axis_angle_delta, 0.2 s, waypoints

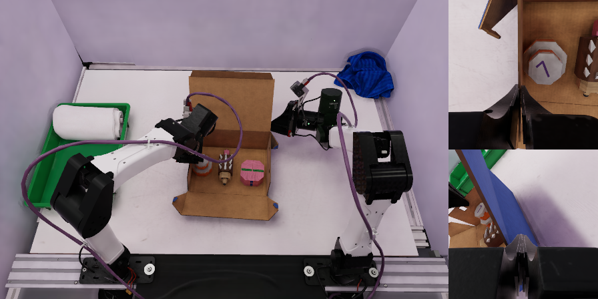R 415 -121 115, 33 93 -18, 73 -37 -57, 0. L 307 118 92, 50 4 -86, -6 -99 -8, 3. Camera -178 9 943, 52 1 -85, 1 -100 0

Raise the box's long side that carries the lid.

right position: 0.0 0.0 0.0; rotation: 0.36 0.56 0.75 0.1
left gripper: 0.0
